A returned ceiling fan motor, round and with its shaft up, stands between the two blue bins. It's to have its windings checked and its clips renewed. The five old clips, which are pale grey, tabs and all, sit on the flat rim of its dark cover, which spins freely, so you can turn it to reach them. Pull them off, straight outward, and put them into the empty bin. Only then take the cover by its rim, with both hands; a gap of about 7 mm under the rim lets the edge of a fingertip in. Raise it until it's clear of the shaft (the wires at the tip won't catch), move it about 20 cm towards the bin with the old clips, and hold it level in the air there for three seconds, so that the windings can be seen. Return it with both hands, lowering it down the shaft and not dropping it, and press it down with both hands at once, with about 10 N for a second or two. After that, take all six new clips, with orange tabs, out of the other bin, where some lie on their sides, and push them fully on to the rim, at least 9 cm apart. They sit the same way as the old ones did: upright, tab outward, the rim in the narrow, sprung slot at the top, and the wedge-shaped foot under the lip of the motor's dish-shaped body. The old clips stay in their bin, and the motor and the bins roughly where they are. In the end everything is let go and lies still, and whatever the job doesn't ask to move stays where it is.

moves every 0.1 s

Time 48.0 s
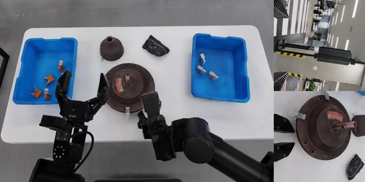C568 R507694305486581556597500524021e591638233 L463637327513487598598485485104e441641179

R470506481499506500500
R472506481499505500500
R481505487500504500500
R486508491499504500500
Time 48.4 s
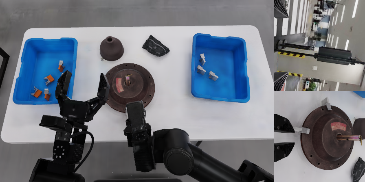C568 R497696299490581557599500517021e580643229 L463637327513487598598485485104e441641179

R488509495499504500500
R488509495500504500500e481507490
R490508496500504500500e483506490
R492507495499503500500
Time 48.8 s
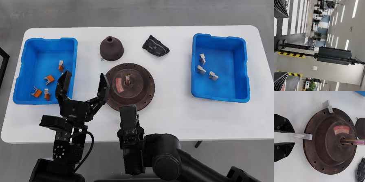C568 R493699298493581558599501512021e574645226 L463637327513487598598485485104e441641179

R496504499
R497505499
R499507501499502500500
R498507503
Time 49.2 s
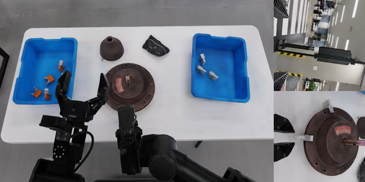C568 R491701298494582557600500510021e572646226 L463637327513487598598485485104e441641179

R498507503500502500500
R500504503
R500502500
hold
